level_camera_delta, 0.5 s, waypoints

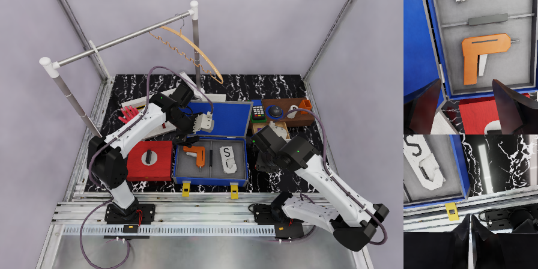R 217 757 303, 1 92 40, 97 9 -23, 0. L -39 779 439, 55 83 -7, -17 2 -99, 69. Camera 947, 0 86 50, 100 0 0

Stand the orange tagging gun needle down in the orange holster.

R500500500500500500500 L502539492502509506501
